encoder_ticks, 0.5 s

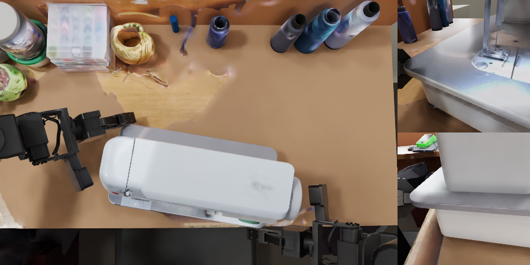R joints 38 -37 -9 -117 -79 71 13, 120 -160 59, 2 83 -56, -4 -56 -83, 0. L joints -18 44 -33 -79 -70 -54 -5, 392 135 58, 25 -79 -57, -15 55 -82, 0. Camera 310 0 854, 6 -4 -100, -1 -100 4
2476,1623,1951,715,1151,2858,2200,0,1838,2544,1676,1145,1251,1433,1993,0

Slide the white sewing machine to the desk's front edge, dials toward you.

2403,1583,1963,752,1156,2848,2232,0,1894,2574,1676,1083,1275,1474,1992,0
